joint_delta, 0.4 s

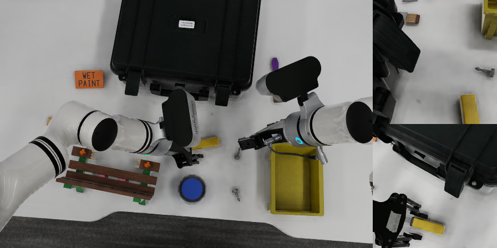R joints 32 119 -87 -75 35 87 -14, 355 -114 112, 10 32 -94, 54 -81 -22, 61. L joints -45 -116 130 44 -73 -40 56, 338 5 16, 12 -48 -87, -96 -27 1, 35. Camera 156 3 975, 23 2 -97, 10 -99 0

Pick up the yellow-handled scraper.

L497502496502503499499501
